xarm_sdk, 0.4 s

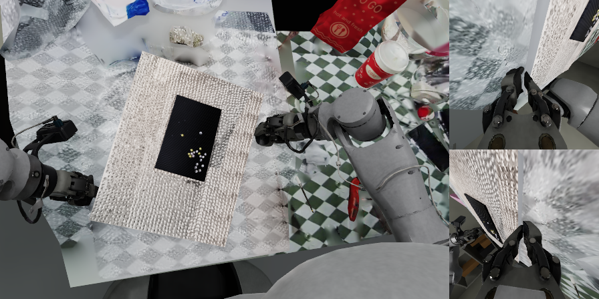R 397 -88 12, 14 57 -81, -21 -78 -59, 0. L 269 278 15, -4 -60 -80, -6 -80 60, 0. Camera 146 207 739, 27 -27 -93, -8 -96 26
right.set_servo_cartesian([397.3, -88.1, 12.1, -143.9, 0.4, -14.6])
right.set_gripper_position(0)
left.set_servo_cartesian([268.7, 277.8, 14.5, 143.3, -0.3, -3.9])
left.set_gripper_position(0)

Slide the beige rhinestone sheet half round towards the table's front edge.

right.set_servo_cartesian([448.4, -65.3, 12.9, -142.8, -2.6, -18.0])
left.set_servo_cartesian([216.4, 243.0, 14.5, 144.1, 1.0, -4.9])
